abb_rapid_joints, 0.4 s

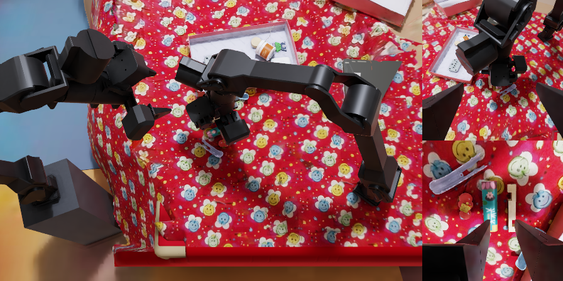R joints 15 120 96 -63 2 -49, 178 -39 62, 5 3 -100, 91 41 6, 29. L joints 2 70 74 -45 1 0, 131 87 285, 27 -70 -66, -93 -38 2, 86. Camera -217 -28 934, 35 2 -94, 0 -100 -2
T_ROB_R: MoveAbsJ [14.8,119.8,96.1,-63.3,1.9,-49.0], vmax, fine, tool0;
T_ROB_R: g_MoveTo 28.6;
T_ROB_L: MoveAbsJ [1.5,69.7,74.1,-45.5,1.0,-0.5], vmax, fine, tool0;
T_ROB_L: g_MoveTo 86.0;

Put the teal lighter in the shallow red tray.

T_ROB_R: MoveAbsJ [17.0,118.9,93.3,-61.4,1.9,-49.8], vmax, fine, tool0;
T_ROB_R: g_MoveTo 28.3;
